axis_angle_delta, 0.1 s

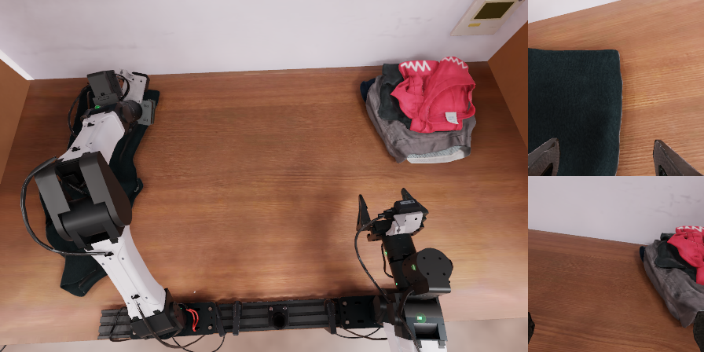R 243 -244 180, 99 6 -13, 8 -99 11, 91. L 578 366 81, 66 1 -75, -16 -97 -16, 56. Camera 71 28 797, 35 -1 -94, -4 -100 0

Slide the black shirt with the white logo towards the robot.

right position: 0.0 0.0 0.0
left position: 0.5 0.4 0.4; rotation: 0.67 -0.71 -0.24 1.0; gripper: 5.5
